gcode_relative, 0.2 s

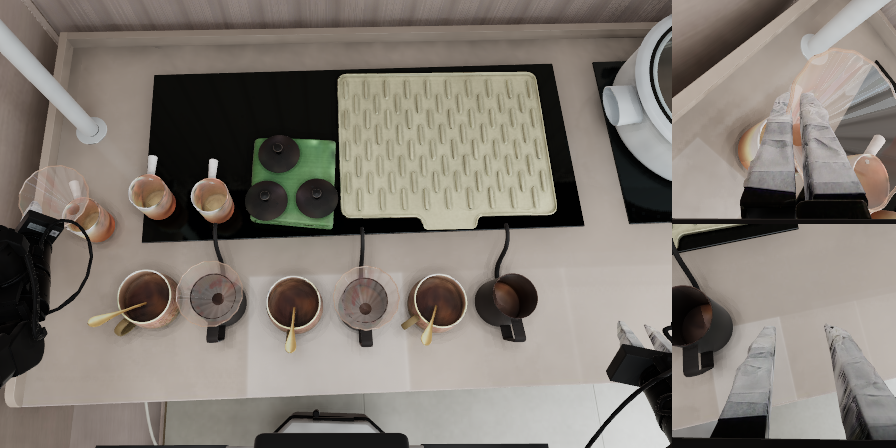R 216 -408 192, 73 -15 -67, -20 -98 0, 34. L 391 443 144, 81 35 -46, 57 -66 49, 7. Camera 154 -1 853, 30 -1 -95, 0 -100 1

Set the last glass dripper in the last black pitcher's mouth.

T1 G91 G1 X0.0 Y0.0 Z0.0 A0.0 B0.0 C0.0 S34.8
T2 G91 G1 X-0.1 Y-2.0 Z0.8 A0.0 B0.0 C-0.3 S0.0
